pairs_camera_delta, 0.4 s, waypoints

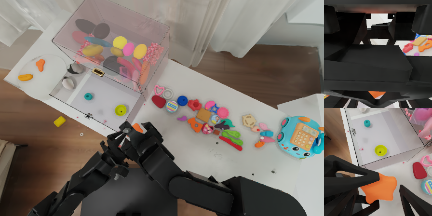R -89 84 507, -48 -29 83, 72 -67 18, 67. L -98 91 509, 67 -70 26, 51 68 53, 52. Camera 686, 1 -24 -97

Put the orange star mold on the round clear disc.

R: position x=+28 y=+6 z=-16 rotation rx=-0.4 ry=+0.6 rz=-0.4 grip=-6 | L: position x=-34 y=+7 z=-6 rotation rx=-0.8 ry=+0.9 rz=-2.4 grip=-5
